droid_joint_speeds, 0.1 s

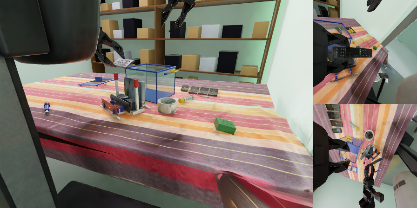R joints 22 -121 -23 -99 23 -66 5, 375 -225 365, 6 58 -81, -13 81 57, 33. L joints 73 127 51 -139 21 13 -14, 280 -36 226, 3 -74 -68, -66 49 -57, 47. Camera -361 -415 321, 88 28 -38, 31 -95 0

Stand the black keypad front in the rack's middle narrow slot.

[0.00, 0.00, 0.00, 0.00, 0.00, 0.00, 0.00, 0.64, -0.62, -0.29, -0.14, -0.10, -0.53, -0.57, -0.24, 0.98]
